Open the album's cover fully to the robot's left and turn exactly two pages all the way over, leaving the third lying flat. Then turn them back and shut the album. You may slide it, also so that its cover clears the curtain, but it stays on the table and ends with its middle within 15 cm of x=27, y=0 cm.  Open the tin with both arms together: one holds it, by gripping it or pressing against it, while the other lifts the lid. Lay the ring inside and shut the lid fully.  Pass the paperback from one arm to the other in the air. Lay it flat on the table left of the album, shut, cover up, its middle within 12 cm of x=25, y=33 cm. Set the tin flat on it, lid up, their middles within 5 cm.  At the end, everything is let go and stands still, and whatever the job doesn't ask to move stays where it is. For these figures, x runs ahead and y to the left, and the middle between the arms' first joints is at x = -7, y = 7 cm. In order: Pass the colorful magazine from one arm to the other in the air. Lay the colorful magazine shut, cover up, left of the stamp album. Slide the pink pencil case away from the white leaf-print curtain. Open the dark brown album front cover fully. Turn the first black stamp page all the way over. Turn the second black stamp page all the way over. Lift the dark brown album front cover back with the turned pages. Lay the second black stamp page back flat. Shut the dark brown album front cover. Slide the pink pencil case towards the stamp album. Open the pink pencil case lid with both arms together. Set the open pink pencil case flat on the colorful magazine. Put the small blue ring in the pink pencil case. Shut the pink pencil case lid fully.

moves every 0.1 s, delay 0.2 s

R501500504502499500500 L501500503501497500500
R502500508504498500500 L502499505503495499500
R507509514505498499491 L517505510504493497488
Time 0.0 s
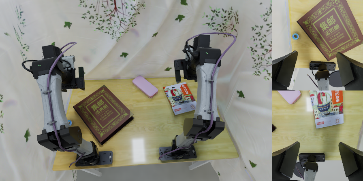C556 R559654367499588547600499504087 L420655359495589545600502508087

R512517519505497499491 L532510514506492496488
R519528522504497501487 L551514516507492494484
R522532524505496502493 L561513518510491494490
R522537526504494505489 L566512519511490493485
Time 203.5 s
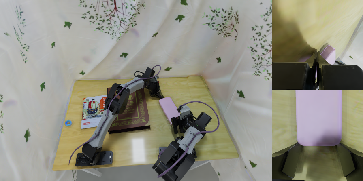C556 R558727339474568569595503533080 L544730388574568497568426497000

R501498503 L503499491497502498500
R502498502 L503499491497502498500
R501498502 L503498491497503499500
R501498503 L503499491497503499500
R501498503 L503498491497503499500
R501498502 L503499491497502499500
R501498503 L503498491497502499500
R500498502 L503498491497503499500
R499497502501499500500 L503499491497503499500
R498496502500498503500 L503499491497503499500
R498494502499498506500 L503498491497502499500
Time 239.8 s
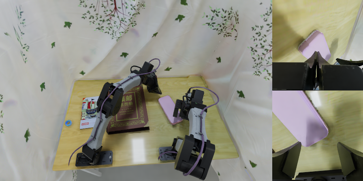C556 R563716343498589546598511482080 L538715389568572510573432495000

R491519491519462495500 L501522498487508495500
R489522494513473499500 L500517499489506496500
R489511501510481501500 L496509495491505497500
R492501507510487501500 L494503493493504498500
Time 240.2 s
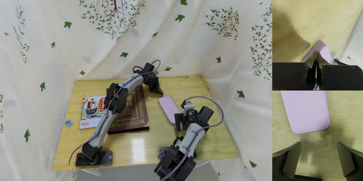C556 R564723335486580559598502520080 L542724393572569499569428498000

R497494511509492501500 L491499491494503499500
R497493511508494501500 L491499492495503499500
R497494510507496502500 L492499493495502499500
R497494509507497502500 L492499493495502499500
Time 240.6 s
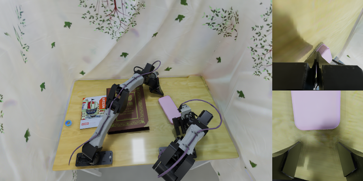C556 R562726334480578559595501531080 L543726393573568496568427498000

R497495508505497502500 L492500494496502499500
R497497505503498502500 L495500495497501500500
R498498503 L497500496
R499498502 L500501496
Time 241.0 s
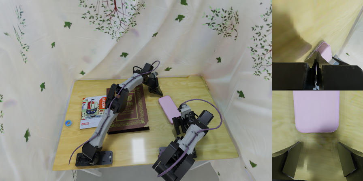C556 R561725336478575562594500534080 L541726393574567493567426499000

L500501497
L500501498
hold
hold
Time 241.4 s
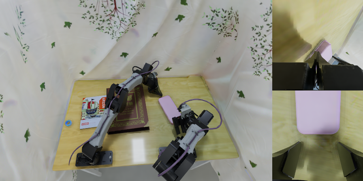C556 R561724336476574563594501535080 L541726392574567492567426500000

L501498500
L502497501
L501497501
L501497501
L501497502
L501501502
L501508502502498499500
L501512502503497499500
L502509503503497499500
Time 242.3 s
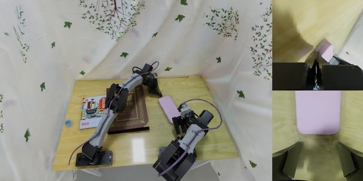C556 R561724336476574563594501535080 L540727391573567491568426501000

L503497508505497499500
L502498509505497500500
L502498509505497501500
L502498508504498501500
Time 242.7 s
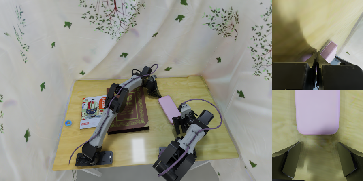C556 R561724337476574563594500535080 L540730390575566490566425503000

L502498508504497501500
L502498508504498501500
L501499507504498501500
L501498505503499501500
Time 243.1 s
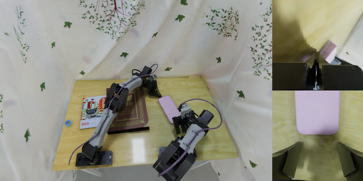C556 R561724337476574563594500535080 L540730391575566491566425502000

L501498503
L500498501
L500498501
hold
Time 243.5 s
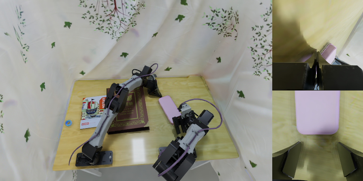C556 R561724337476574563594500535080 L540730392575566494566425501000

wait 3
R500499502502500500500
R500498505504499500500
R498500507507498501500
R497502509510497503500
R495504508510497504500
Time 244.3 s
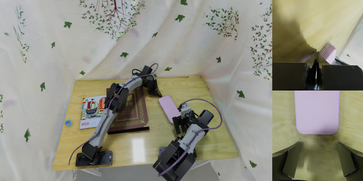C556 R561724337477574563594500534080 L540730392574567494567426501000

R492508505509497505500 L500499501
R491509504506497504500 L501499501
R492507504505498503500 L502498500
R492504507504498502500 L503499496500500499500
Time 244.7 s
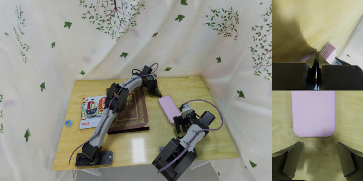C556 R562724338476570567594500533080 L540730392574567495567426501000

R491504509504498502500 L504499491
R488505510503498503500 L506499487
R488506509502498503500 L507500484
R489507506501499503500 L508500484
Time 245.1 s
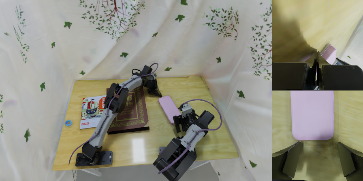C556 R562724341476568569594498534080 L540730393574568497568426500000

R491507504500499502500 L508500485497501498500
R493506503 L507501485496501498500
R495506502 L507501484495502498500
R497505501 L507501483494502498500
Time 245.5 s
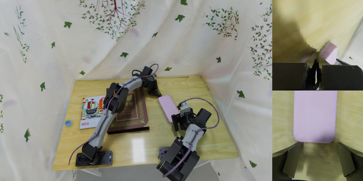C556 R559725343473568568593501536080 L540730392573568499568427498000

R498505501 L507501483494502498500
R497505501 L507501483493502498500
R497505501 L507501482493502498500
R498503502 L507501483494503499500
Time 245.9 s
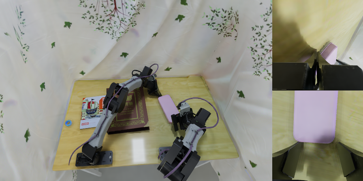C556 R559725343473568568594501535080 L540730392574568500568426498000

R498501503 L506501484494503499500
R500498504503499500500 L505501486495503499500
R500497504503499499500 L505500487495503499500
R501497504503499499500 L504500487495503499500
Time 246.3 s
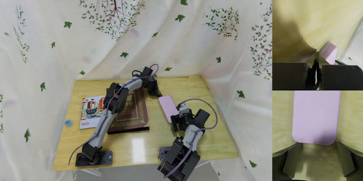C556 R558727342473568568594502535080 L541730392574567500567426499000

R501497504 L504500488496503499500
R500498504 L504500488496503499500
R501497504 L504500488496503499500
R501497504 L503500489496503499500
R501497504 L503500489496503499500
R501497504 L503500489496503499500
R501497504 L503500489496503499500
R501497504 L503500489496503499500
R501497504 L503500489496503499500
R501497504 L503500489496503499500
R499496504502499501500 L503500489496503499500
R498496503502498501500 L503500489496503499500
R498494503501498504500 L503500489496503499500
R497492503501498506500 L503500489496503499500
R497490503499498509500 L503500489496503499500
R496488503498498512500 L503500489496503499500
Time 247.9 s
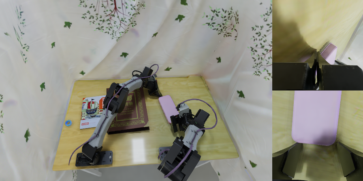C556 R558727342472568567593502536080 L541730391574567500567426499000

R497487503497499514500 L503500489496503499500
R497487503497499515500 L503500489496503499500
R497487503497499514500 L503500489496503499500
R498487503497500514500 L503500489496503499500
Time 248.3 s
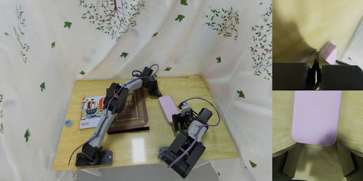C556 R558726342466569564592512536080 L541730391574567500567426500000

R498488504498500512500 L503500489496503499500
R499489504499500511500 L503500489496503499500
R498490503500500508500 L503500489496503499500
R498491503501500506500 L503500489496503499500
